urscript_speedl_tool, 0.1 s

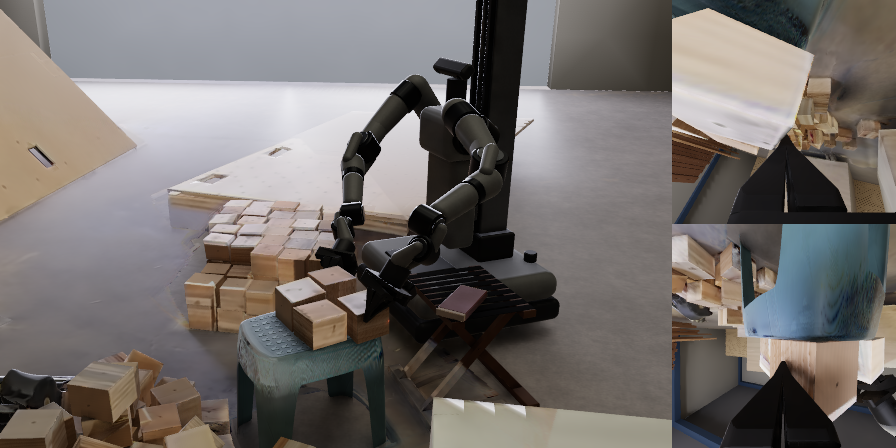R -28 719 1535, -39 44 -81, 90 1 -43, 0. L 68 693 1311, -51 83 -21, 69 25 -68, 0. Camera 1050, 0 34 94, 100 0 0

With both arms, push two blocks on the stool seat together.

speedl(in_tool([-0.004, 0.015, 0.010, 0.00, 0.00, 0.00]), a=5) # right
rq_move(255) # right
speedl(in_tool([0.009, -0.010, -0.001, -0.03, 0.00, 0.03]), a=5) # left
rq_move(255) # left
